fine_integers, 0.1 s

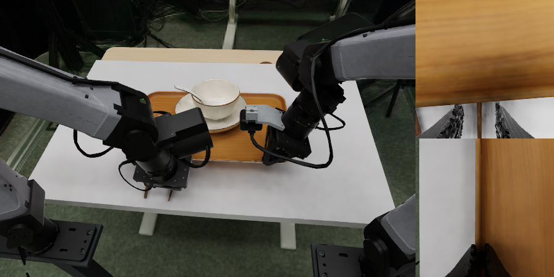R 185 -122 64, -17 41 -90, 98 2 -18, 9. L 143 77 22, 25 -1 -97, -7 -100 -1, 28. Camera -167 -67 560, 62 12 -78, 11 -99 -6
18481,-12237,6363,-19346,-18953,-2335,868,14301,7731,2191,31141,-1032,3987,2846

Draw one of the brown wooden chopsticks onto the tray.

18084,-12323,6302,-19324,-18835,-2083,0,14253,7733,1981,31099,-1103,3991,2734
